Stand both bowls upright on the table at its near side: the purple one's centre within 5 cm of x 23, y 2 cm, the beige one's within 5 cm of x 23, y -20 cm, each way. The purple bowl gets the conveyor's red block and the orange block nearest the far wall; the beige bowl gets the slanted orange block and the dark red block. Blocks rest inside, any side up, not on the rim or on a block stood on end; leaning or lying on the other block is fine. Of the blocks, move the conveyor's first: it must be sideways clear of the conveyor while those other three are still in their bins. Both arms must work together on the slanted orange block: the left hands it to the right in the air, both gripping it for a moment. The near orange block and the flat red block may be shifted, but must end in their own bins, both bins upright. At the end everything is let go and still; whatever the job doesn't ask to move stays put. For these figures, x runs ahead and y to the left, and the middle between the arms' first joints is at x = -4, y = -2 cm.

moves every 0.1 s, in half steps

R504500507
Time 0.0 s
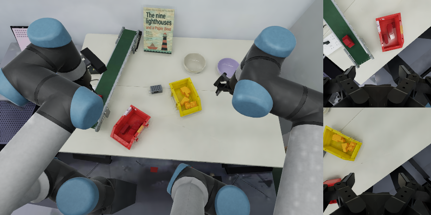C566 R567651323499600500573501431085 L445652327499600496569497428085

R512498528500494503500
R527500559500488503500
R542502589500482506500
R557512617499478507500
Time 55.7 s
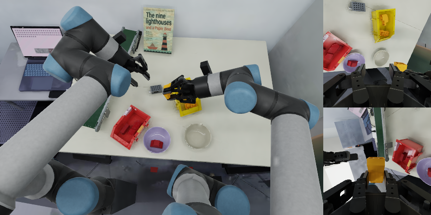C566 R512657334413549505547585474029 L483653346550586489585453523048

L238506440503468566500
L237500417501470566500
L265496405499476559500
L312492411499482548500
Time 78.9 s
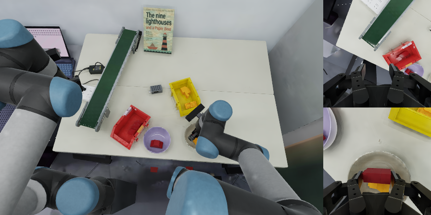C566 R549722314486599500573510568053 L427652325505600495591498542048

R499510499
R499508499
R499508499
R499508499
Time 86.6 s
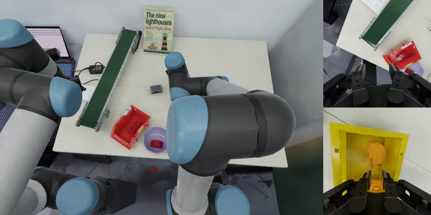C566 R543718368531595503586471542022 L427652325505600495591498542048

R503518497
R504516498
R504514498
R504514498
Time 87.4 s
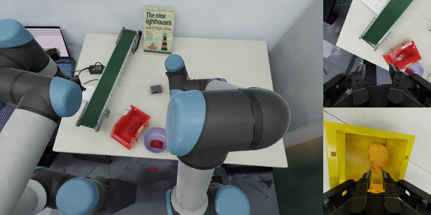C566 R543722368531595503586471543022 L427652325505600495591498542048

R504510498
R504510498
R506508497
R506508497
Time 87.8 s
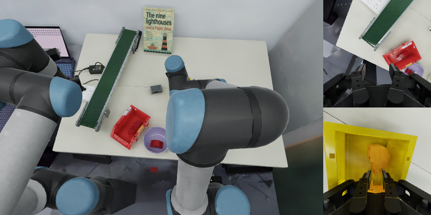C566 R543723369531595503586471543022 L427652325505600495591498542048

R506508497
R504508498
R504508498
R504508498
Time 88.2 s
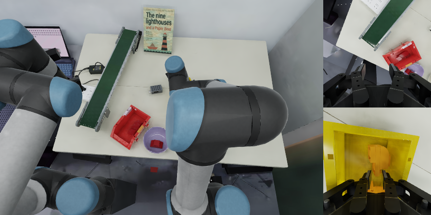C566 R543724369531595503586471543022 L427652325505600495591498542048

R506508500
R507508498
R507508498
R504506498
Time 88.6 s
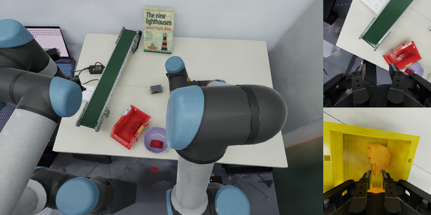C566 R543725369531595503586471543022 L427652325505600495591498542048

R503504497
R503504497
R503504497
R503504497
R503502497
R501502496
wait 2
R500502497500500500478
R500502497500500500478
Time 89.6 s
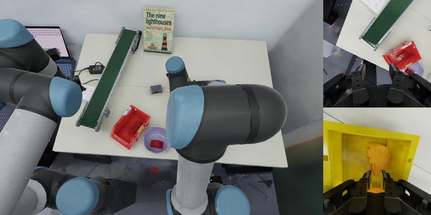C566 R544725369531595503586471543018 L427652325505600495591498542048

R500502497497500500479
R500500497497500500485
R501500499500500500485
R500500500500500500485
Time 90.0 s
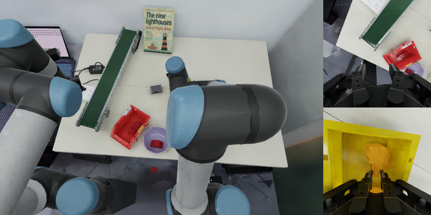C566 R544725369531595503586471543015 L427652325505600495591498542048

hold
hold
hold
hold
R500488500
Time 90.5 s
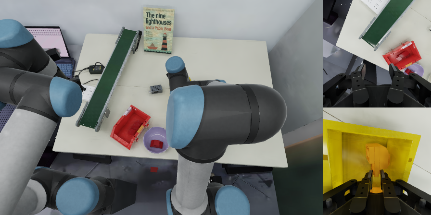C566 R544725369531595502586471543015 L427652325505600495591498542048

R500476500
R500466500
R500462503
R499460504
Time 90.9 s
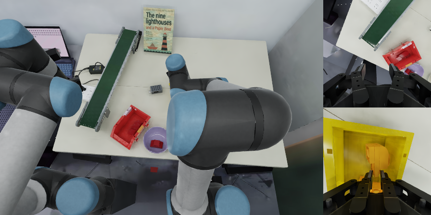C566 R544720368531595501586472543014 L427652325505600495591498542048

R500460506
R500460506
R500460506
R499468507
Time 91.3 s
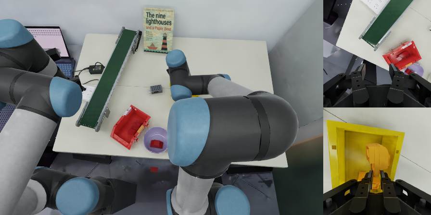C566 R544715368531595501586472543014 L427652325505600495591498542048

R499468507
R500466506
R500458506
R500458506
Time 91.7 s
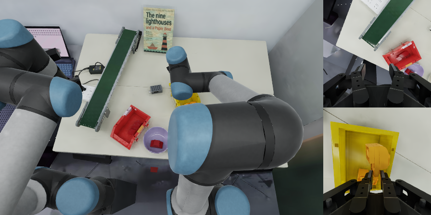C566 R544710368531595501586472543014 L427652325505600495591498542048

R499458507
R500458506
R500458506
R499458504
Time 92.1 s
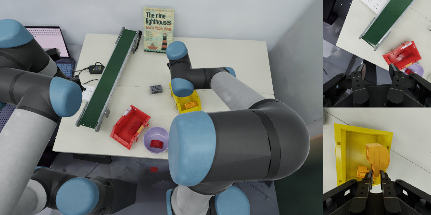C566 R544704368531595501586472543014 L427652325505600495591498542048

R499468504
R500480506
R500490506
R500492506
R499492504
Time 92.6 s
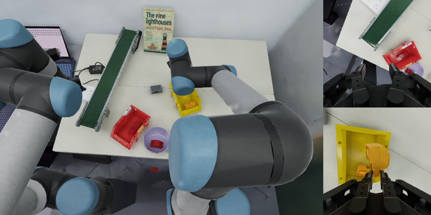C566 R544702368531595501586472543014 L427652325505600495591498542048

R499492504
R499494504
R500496503
hold
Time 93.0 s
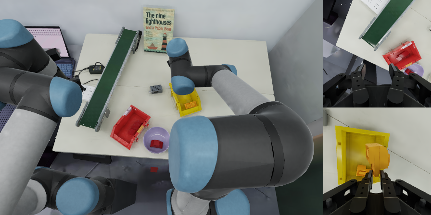C566 R544701369531595502586471543014 L427652325505600495591498542048

hold
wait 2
R484502488503494500490
R445506448501476499490
R398514393503452497490
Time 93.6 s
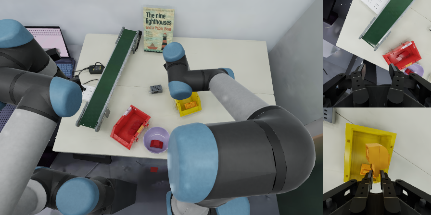C566 R538701363531595506581471550014 L427652325505600495591498542048

R368520340501432496490
R367528303503420494490
R386530288503416491490
R419532294504422493490
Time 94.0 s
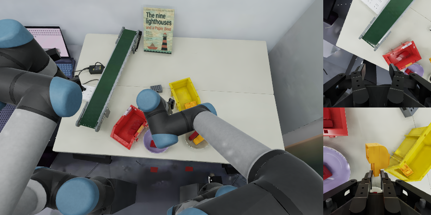C566 R515706328527594522547467582014 L427652325505600495591498542048

R451526330503436494490
R477520388501460496490
R493510449500482497490
R501504484
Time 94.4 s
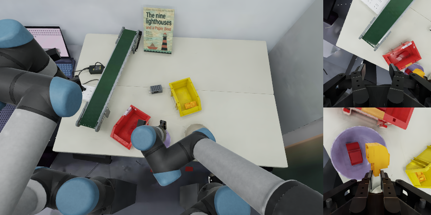C566 R510709310523593529526465590014 L427652325505600495591498542048

R503502497
R503502497
R503504497
R503504497
R501504499
R501502499
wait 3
R500510503501492499490
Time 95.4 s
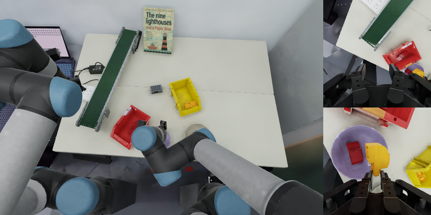C566 R511709310523593529525465590014 L427652325505600495591498542048

R497518506503486497490
R497520506503486497490
R499518504501492499490
R500518500
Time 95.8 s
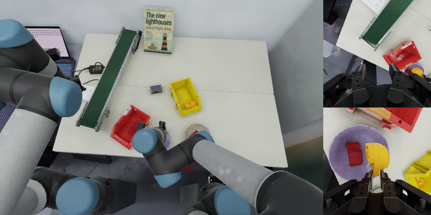C566 R510713311522592532519464591014 L427652325505600495591498542048

R500518500
R500516500
R500514500
R500514500
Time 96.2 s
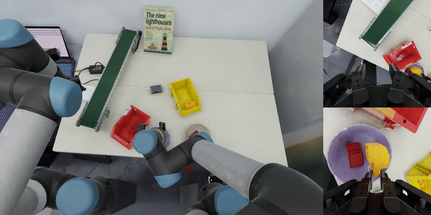C566 R510715311522592532518464591014 L427652325505600495591498542048

R500512500
R500512500
R500510500
R500510500
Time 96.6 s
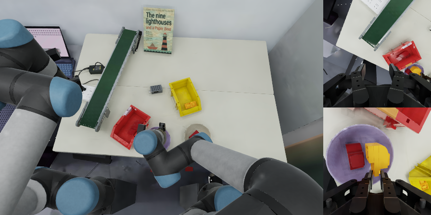C566 R510717311522592532518464591014 L427652325505600495591498542048

R500508500
R500508500
R500506500
R500506500
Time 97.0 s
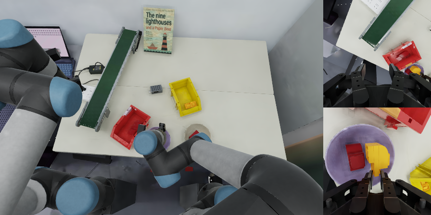C566 R510718311522592532518464591014 L427652325505600495591498542048

R500506500
R500508500
R500506500
R500506500
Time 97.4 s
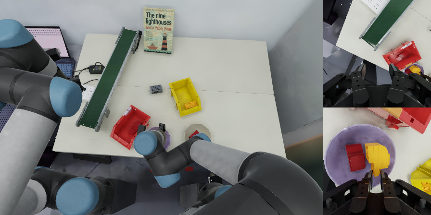C566 R510719311522592532518464591014 L427652325505600495591498542048

R500506500
R500508500
R500506500
R500506500
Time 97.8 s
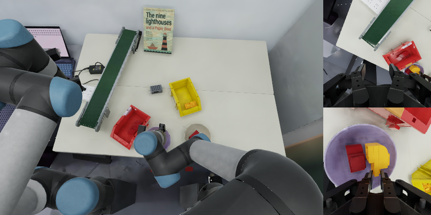C566 R510720311522592532518464591014 L427652325505600495591498542048

R500506500
R500504500
R500502500
hold
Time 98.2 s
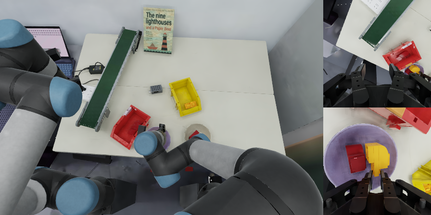C566 R510721311522592532518464591014 L427652325505600495591498542048

hold
R500500500500500500514
R500500500500500500507
R500500500500500500507
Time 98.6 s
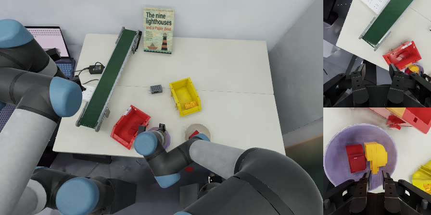C566 R510721311522592532518464591021 L427652325505600495591498542048

hold
hold
hold
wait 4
R500488500
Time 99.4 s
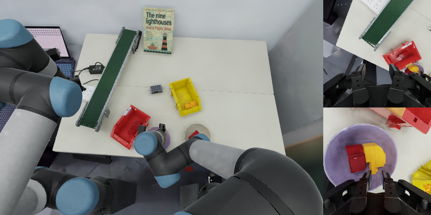C566 R510721311522592532518464591021 L427652325505600495591498542048

R500476500
R500466500
R499466501
R499464501
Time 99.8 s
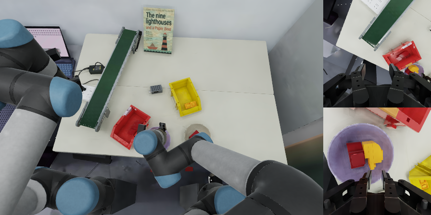C566 R511716310522592532518464592021 L427652325505600495591498542048

R497466503
R497464503
R497464503
R497462503
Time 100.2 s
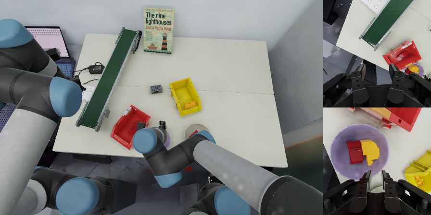C566 R511710310522592532518464592021 L427652325505600495591498542048

R497464503
R496462504
R497464503
R497474503
